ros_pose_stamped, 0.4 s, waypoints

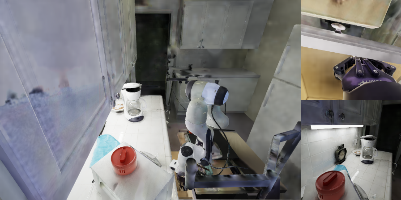R 230 258 40, 2 1 -100, -18 98 0, 4. Camera 454 827 999, -3 -89 -45, -100 4 0
pose: {position: {x: 0.2296, y: 0.2580, z: 0.0402}, orientation: {x: -0.088, y: 0.996, z: 0.003, w: 0.010}}
gripper: {position: 0.0039}

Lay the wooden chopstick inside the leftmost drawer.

pose: {position: {x: 0.2284, y: 0.2562, z: 0.0672}, orientation: {x: -0.088, y: 0.996, z: 0.002, w: 0.010}}
gripper: {position: 0.0159}
